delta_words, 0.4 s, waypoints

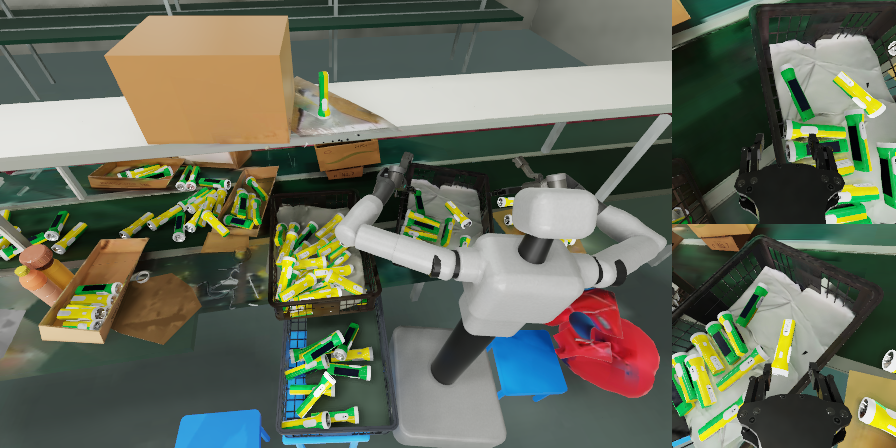R 707 976 1072, -51 67 55, 83 21 51, 50. L 324 994 1104, 36 75 56, 90 -11 -43, 61. Camera 1195, 1 74 67, 100 -1 0

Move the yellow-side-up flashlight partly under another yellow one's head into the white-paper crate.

R right 0 open 1 L left 147 up 2 near 74 tipnear 1 cw 5 tipleft 7 open 1
